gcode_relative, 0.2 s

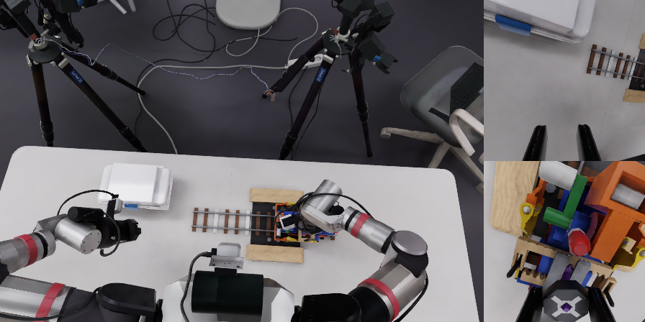R 327 -242 116, 1 0 -100, 95 33 1, 42. L 236 332 214, 19 -32 -93, 17 -92 35, 27. Camera 46 -34 1358, 37 2 -93, 5 -100 -1

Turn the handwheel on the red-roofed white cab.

T1 G91 G1 X0.2 Y0.1 Z0.8 A0.0 B0.0 C0.3 S31.2
T2 G91 G1 X0.0 Y0.0 Z0.0 A0.1 B0.0 C-0.3 S27.6
